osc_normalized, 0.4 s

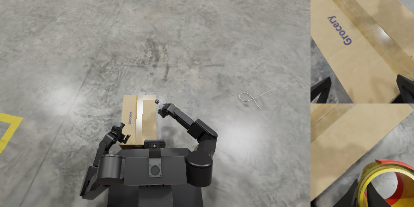R 478 -54 262, 29 34 -89, 75 -66 -1, 13. L 318 226 253, 51 -39 -77, -59 -81 1, 99. Camera -89 4 1489, 46 -1 -89, -2 -100 0

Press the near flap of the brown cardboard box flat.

[-0.068, 0.287, 0.027, 0.011, 0.006, 0.105, 1.00, -0.001, 0.114, 0.038, -0.002, 0.000, -0.001, -0.98]
